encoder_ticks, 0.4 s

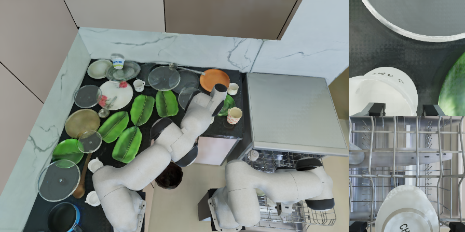R joints -88 81 9 -108 47 192 10, 24 -669 -279, -1 0 -100, -99 13 1, 78. L joints -60 58 22 -77 -22 127 -40, 521 -236 50, -3 5 -100, 79 -61 -6, 34. Camera -132 10 1250, 48 -1 -88, -3 -100 -1
1051,2967,2146,821,2580,4237,2164,78,1367,2707,2297,1177,1793,3491,1594,34

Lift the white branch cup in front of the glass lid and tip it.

1081,2693,2132,582,2630,4151,2205,78,1378,2718,2287,1189,1783,3503,1602,0
